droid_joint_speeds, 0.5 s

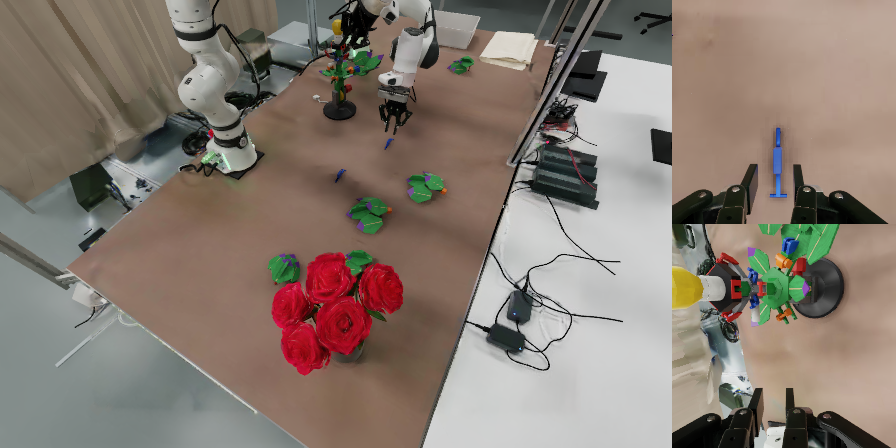R joints 12 5 27 -102 23 81 -37, 291 -148 369, -57 6 -82, 79 -23 -57, 23. L joints -25 62 -40 -71 33 135 25, 493 -125 68, 1 -31 -95, -100 -3 0, 32. Camera 859 -1159 866, -32 51 -80, 86 50 -3

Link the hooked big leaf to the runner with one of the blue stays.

[0.00, 0.00, 0.00, 0.00, 0.00, -0.01, 0.00, 0.73, -0.05, 0.12, 0.04, 0.08, 0.00, 0.07, 0.03, 0.63]
